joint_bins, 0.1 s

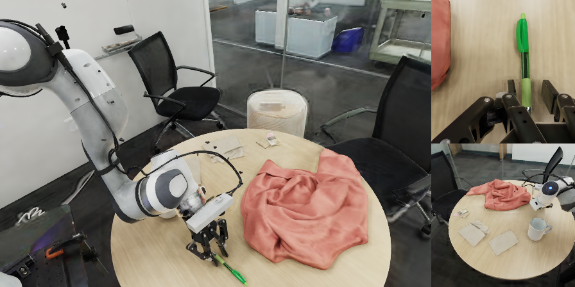R joints 29 53 -37 -124 -38 172 -58, 526 -158 19, 10 -55 -83, -98 -17 0, 36. Camera 342 -535 745, 39 70 -60, 83 -54 -9

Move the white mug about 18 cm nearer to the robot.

131 119 127 123 127 124 126 105
